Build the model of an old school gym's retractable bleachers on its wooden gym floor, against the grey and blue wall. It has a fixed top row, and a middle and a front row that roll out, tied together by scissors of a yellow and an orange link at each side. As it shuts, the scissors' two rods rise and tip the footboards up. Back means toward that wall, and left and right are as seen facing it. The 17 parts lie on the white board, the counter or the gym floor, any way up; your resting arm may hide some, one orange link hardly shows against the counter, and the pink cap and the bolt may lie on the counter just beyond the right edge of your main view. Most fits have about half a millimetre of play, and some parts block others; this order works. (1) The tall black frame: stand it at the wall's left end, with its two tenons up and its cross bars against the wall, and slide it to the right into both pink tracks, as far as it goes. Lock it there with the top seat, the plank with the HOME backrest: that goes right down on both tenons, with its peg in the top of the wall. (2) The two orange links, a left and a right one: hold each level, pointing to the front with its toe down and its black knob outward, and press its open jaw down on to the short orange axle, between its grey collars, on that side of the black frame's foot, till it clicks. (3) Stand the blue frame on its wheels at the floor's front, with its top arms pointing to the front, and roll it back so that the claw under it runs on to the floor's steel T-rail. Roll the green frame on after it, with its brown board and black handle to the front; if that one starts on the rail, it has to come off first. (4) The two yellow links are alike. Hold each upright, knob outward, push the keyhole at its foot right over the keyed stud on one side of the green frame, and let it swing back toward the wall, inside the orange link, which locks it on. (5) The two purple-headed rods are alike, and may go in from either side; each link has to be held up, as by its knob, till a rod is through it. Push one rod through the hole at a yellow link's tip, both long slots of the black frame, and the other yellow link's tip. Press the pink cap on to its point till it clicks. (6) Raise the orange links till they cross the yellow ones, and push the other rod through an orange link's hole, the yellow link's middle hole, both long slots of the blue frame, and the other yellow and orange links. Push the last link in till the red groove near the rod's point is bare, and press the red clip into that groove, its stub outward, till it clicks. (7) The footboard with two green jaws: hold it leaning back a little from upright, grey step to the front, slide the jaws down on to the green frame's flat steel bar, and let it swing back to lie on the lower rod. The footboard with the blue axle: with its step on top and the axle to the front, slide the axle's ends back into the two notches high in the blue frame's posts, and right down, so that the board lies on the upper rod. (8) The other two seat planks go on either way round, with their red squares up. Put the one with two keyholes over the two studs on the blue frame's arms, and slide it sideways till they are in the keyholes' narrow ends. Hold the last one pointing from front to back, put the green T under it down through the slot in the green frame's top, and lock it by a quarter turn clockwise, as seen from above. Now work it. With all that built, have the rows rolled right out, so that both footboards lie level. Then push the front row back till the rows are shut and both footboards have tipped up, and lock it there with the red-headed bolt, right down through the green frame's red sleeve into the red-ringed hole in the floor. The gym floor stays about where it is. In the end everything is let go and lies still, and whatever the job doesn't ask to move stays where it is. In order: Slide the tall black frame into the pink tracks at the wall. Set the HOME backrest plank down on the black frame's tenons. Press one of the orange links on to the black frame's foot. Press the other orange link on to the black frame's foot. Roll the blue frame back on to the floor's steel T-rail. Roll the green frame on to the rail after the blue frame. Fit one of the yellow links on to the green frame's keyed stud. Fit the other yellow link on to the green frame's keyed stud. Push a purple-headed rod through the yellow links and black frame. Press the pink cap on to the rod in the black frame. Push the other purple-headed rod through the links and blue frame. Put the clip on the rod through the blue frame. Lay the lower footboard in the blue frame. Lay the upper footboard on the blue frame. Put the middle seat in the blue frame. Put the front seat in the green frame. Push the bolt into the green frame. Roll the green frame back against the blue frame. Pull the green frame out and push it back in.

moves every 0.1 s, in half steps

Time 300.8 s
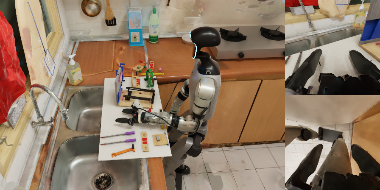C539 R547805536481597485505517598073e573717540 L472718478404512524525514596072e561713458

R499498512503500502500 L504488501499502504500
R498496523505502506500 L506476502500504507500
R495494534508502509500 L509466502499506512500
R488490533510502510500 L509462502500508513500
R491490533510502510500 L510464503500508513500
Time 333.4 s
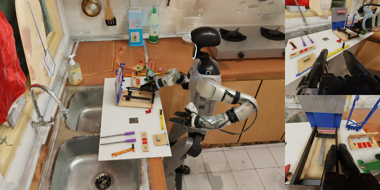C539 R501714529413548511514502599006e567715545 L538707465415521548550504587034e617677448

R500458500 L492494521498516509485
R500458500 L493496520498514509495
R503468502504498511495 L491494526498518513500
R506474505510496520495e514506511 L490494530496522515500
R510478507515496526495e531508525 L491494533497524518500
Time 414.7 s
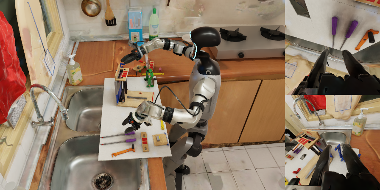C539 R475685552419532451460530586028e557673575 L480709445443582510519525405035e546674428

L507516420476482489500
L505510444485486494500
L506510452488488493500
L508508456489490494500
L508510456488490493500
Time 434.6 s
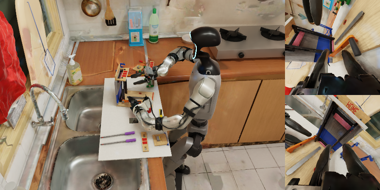C539 R488700530406527480469451581028e558683574 L486716504466522591541591494033e541699448

L493482500506496502500
L493484500505498504500
L494486501
L497492500
hold
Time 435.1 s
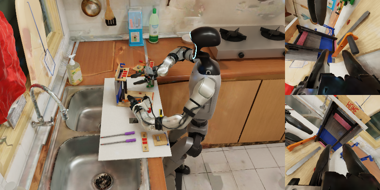C539 R488700530406527480469451581028e558683574 L486714504465519592540592497034e541699448

hold
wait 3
R493502510498504496500 L504498491
R486504519496506492500 L508498483
R481506526493510490500 L510496480
R481502526494510491500 L512494481
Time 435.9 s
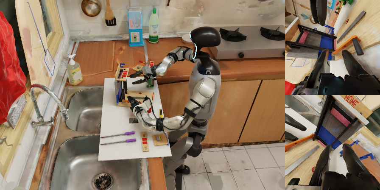C539 R486701533406530482470455584028e558682574 L486714501464520591539592496034e542699446

R482500524494508491500 L510494483
R485500516495506494500 L508496486
R488500519496506495500 L506496489
R493500520496506495500 L506496489
R494500518498506493500 L506496489
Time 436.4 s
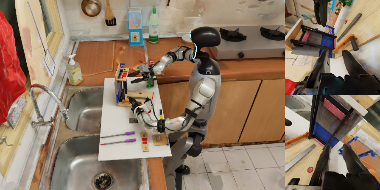C539 R484703537407535486471459586028e557682574 L488713498464519591539592496034e543698444

R494498521499506494500 L506498489
R494498518501504496500 L506498492
R494496518500504497500 L506498492
R495496516500504497500 L506498492
R495496516498504499500 L503498492
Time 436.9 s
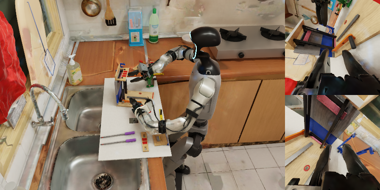C539 R484703540408538488472460587028e558681575 L488712497464519591539592496034e544698443

R495496514498504499500 L503498492
R495494514498504499500 L503498492
R496496512 L503500492
R496496512500504497500 L504500495
R494496511 L504500495
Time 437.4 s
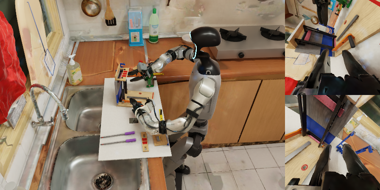C539 R483704542409540490473460588028e558680575 L489712496464519591539592496034e545698442

R496496509 L502500494
R497494508498502499500 L502500494
R497494508 L502500494
R497494510 L502500494
R496494512498504499500 L502500494
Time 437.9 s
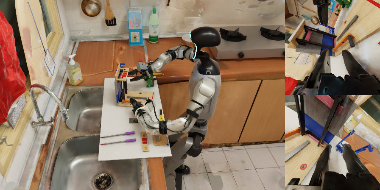C539 R483704543409541490473461588028e558680575 L489712495464519591539592496034e545698441

R494494511 L502500494
R494496511 L502500494
R496494509 L504500495
R497494508498502499500 L502502494
R497494508 L502500494
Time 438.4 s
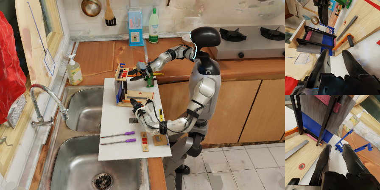C539 R483704544410542491473462588028e558680575 L489712495464519592539592496034e545698441

R497494508 L501502496
R496494505 L501500496
R496492505
R496492505
R498492503
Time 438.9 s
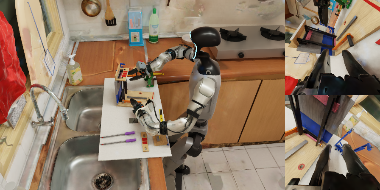C539 R483704544410543491474462589028e558680575 L490712494464519592540592497034e545698441

R498494503
hold
hold
hold
R499504512500504497507 L504494505500502503500
R496506525499506494507 L507486508502504507500
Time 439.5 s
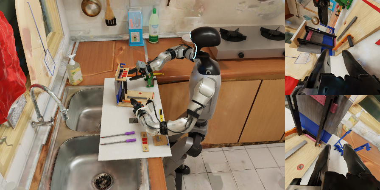C539 R483704545410543492474463589032e558679575 L490711494465518592539592497034e546698441

R496508532497508490500 L509482512503506510500
R497508535497510490500 L510480510502506511500
R498508533497510488500 L512482511500506513500
R498508533498508489500 L512480511502506514500
R499506524499506492500 L506486509501504508500
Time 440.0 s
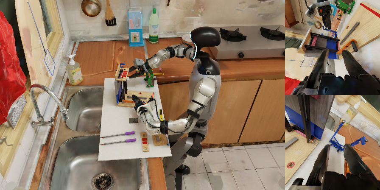C539 R482705553413550498478466591034e559677576 L492707496467514593531595497034e546698440

R499508524496506492500 L508486509501504508500
R497510528494508491500 L511484508502504511500
R496510532494510491500 L513482510500504513500
R498510533494510491500 L513480510500506513500
R498510533494508491500 L511480508500506513500
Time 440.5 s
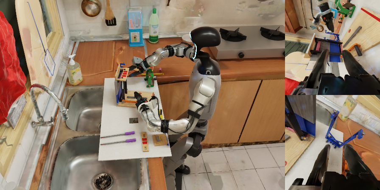C539 R482707559417555501481471594034e559677576 L494703498470510595524597497034e547698440

R498510533494508491500 L511480508502506514500
R498512533493510490500 L516480509501506516500
R498514533492510491500 L516480509499504514500
R498514533492510491500 L517482510499504514500
R497514530492508491500 L516480509499504514500
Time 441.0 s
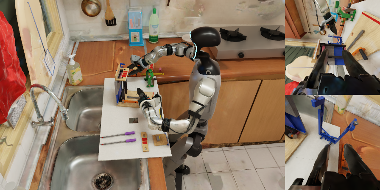C539 R481710566421561503486477596034e559676576 L498699500473507596514599497034e548698439

R497514530490508490500 L516480509501506516500
R496514525492508491500 L512484507500504513500
R498516523492508491500 L514486508500504513500
R498520523489508492500 L517484510500504513500
R499522524487508490500 L520482513501504516500
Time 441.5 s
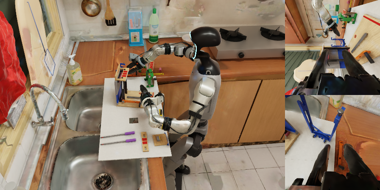C539 R481712572425566504492485598034e558676576 L501695502476504597504600497034e549699439

R498522526487508490500 L522482514501506516500
R498520526489508492500 L519482514501506516500
R500522523489508492500 L516484515501504516500
R502522521488506493500 L518484516501504516500
R501518518489506494500 L516486515502502514500
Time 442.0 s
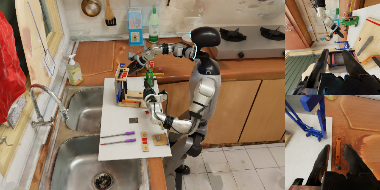C539 R481716577429570502497495600034e556676575 L505691504480501598493600497034e550700439

R501516516491504496500 L515488514503502512500
R500514513491504496500 L513490512502502511500
R499514512492504497500 L512492511502502511500
R498512509495502496500 L508494509501502508500
R500508507 L508496509502502507500
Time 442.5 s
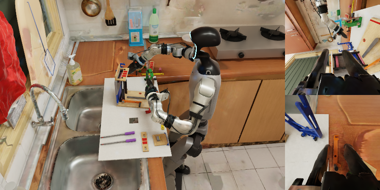C539 R481719580431572499501502600034e555676574 L508689507481498598484599499034e550701440

R499504502 L508496509501502506500
R500504500 L508494509502502507500
L508496509501500506500
L507496508501500506500
L507498508501500506500
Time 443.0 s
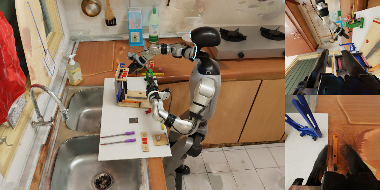C539 R481719581431572499501502600034e555676574 L510687508483497598479598500034e551702441

L504500508
L504498508502500504500
L502498507
L504498505502500504500
L504500505
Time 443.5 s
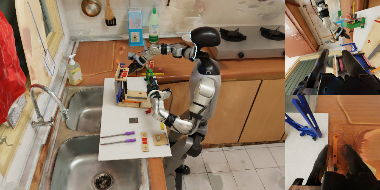C539 R481720581431573499501502600034e555676573 L511686509483496599476597500034e551702441

L504500505500500503500
L504500505500500503500
L504498505500500503500
L504498505500500503500
L504500505500500503500
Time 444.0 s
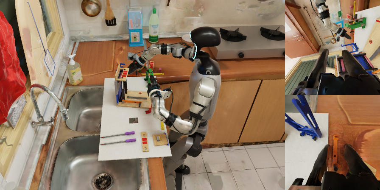C539 R481720581431573499501502600034e555676573 L512686510484495599474597501034e551702442

L501500506500500503500
L501500506500500503500
L502500507
L504498505
hold
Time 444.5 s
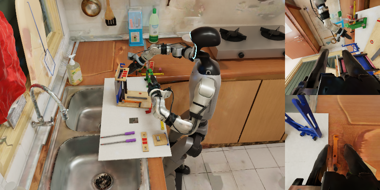C539 R481720581431573499501502600034e555676573 L513685510484495599472596501034e551703442

hold
hold
hold
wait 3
R496506499
R488512499
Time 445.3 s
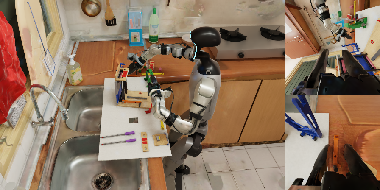C539 R480720580431572498500502600034e554677573 L513685511484495599472596501034e551703442

R486514502
R488512506
R492512507
R494512505
R492510501
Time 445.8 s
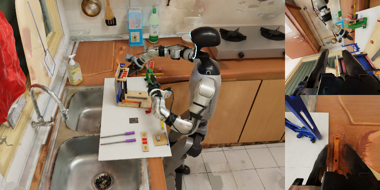C539 R478723580431572498500502600034e551678570 L513685511484495599472596501034e551703442

R492510504
R492508504500502500500
R494508505
R496506505
R498504503
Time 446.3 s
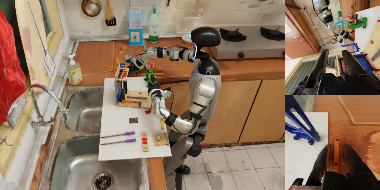C539 R476724580431572499501503600034e549679568 L513685511484495599472596501034e551703442

R496504502
R496504502
R496506502
R496506502
R498506503
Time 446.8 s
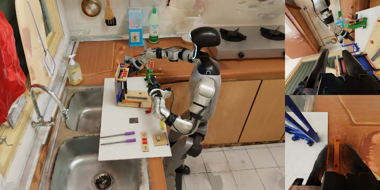C539 R475725580431572499501503600034e548679566 L513685511484495599472596501034e551703442

R498504503
R496504502
R496504502
R498504503
R498504503
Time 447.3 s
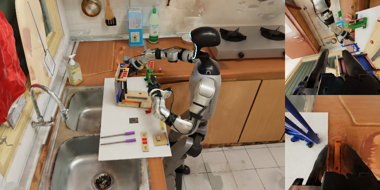C539 R474726580431572498501503600034e546679565 L513685511484495599472596501034e551703442

R499506502
R498506503
R499504502
R502504504
hold
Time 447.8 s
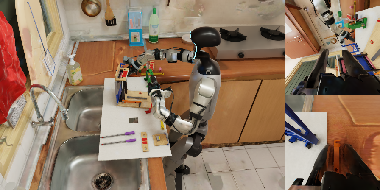C539 R474726580431572499502503600034e545679563 L513685511484495599472596501034e551703442

hold
hold
hold
R503504500
R504504498
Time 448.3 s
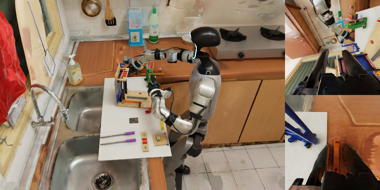C539 R474727581431572499501502600034e545679563 L513685511484495599472596501034e551703442

R504504498
R504504498
R502504497
R501504498
R501504498
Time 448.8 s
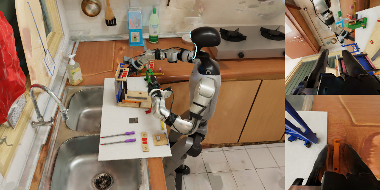C539 R474727581431572499501501600034e546679564 L513685511484495599472596501034e551703442

R501504498
hold
R501502498498500499466
R501502498498500499466
R501502498498500499480
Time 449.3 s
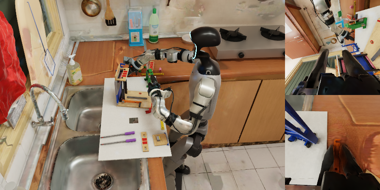C539 R474727581431572499501502600013e546679564 L513685511484495599472596501034e551703442

R501502498500500500488
R501500498501500498488
R502502501501500498488
hold
hold
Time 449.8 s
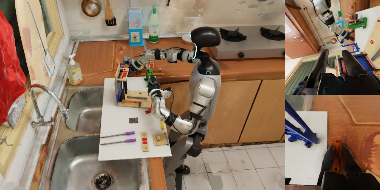C539 R474727580431572499501503600013e546679564 L513685511484495599472596501034e551703442

hold
hold
R500488500 L497500508
R500476500 L496500515502502501500
R500466500 L496500522
R495456504 L496500522
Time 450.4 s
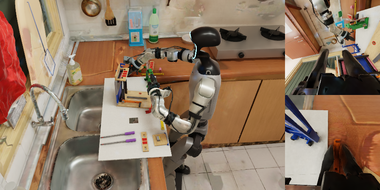C539 R475725580433574499501502600013e546678565 L512685513485494599472596502034e550704444

R492450501498500506490 L496500522
R492462501498500506490 L496502515
R490462500497500510490 L498500509
R487458498498500513490
R484450495495498516490
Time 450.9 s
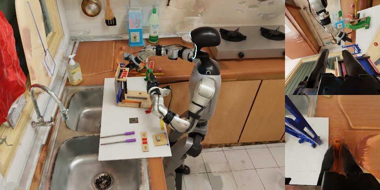C539 R475719580431573498500503600013e547675567 L512686515485494599473596501034e549704446

R485450496495498516490
R482446497495498516490
R481444496494498518490
R482446497494498518490
R485450496495498516490
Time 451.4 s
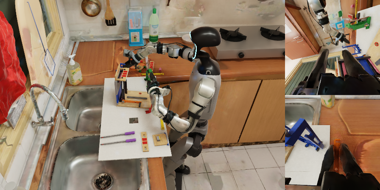C539 R473713579427568495499506600012e549674568 L512686516485494599472596502034e549704446

R484446495494498518490
R483444492494498518490
R486442492496498519490
R487442490494496521490
R487442490493496520490
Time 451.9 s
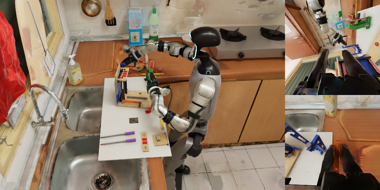C539 R471706577421561491495509599012e550672570 L512685516485494599472596502034e549704446

R487446490494498518490
R488446493494498518490
R489448494494498518490
R490446493494498518490
R493444490493496520490
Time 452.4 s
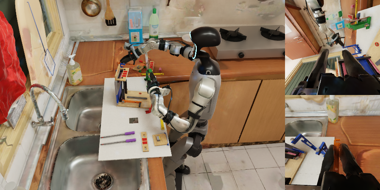C539 R470700576418555487492512599013e551672571 L512685516485494599472596502034e549704446

R493442490493496520490
R494444488493496520490
R494444488493496520490
R494442488493496520490
R494444488493496520490
